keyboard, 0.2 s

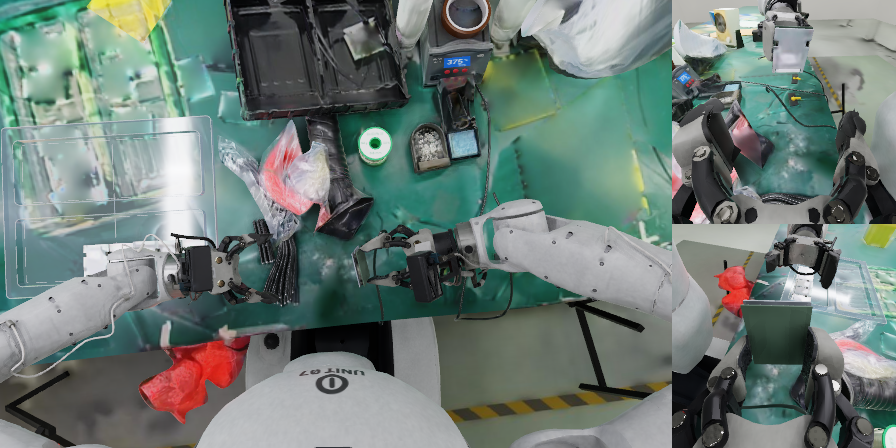R 39 741 -47, -96 19 -20, -22 -10 97, 50. L -120 752 -53, 100 -3 9, 9 0 -100, 93. Camera 977, -2 100 3, 100 2 0

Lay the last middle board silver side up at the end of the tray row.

R> a4 r7 w1 k3 e3 j1 x40 L> d16 r5 l3
